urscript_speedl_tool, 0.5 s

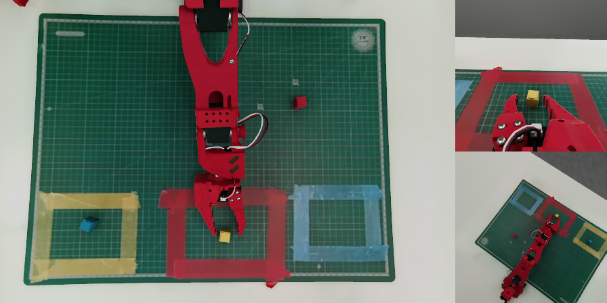R 6 390 -96, 3 39 -92, -100 1 -3, 32. Camera 420, 2 100 6, 100 -2 0

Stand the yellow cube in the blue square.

speedl(in_tool([-0.017, -0.001, 0.024, 0.00, -0.01, 0.00]), a=5)
rq_move(182)
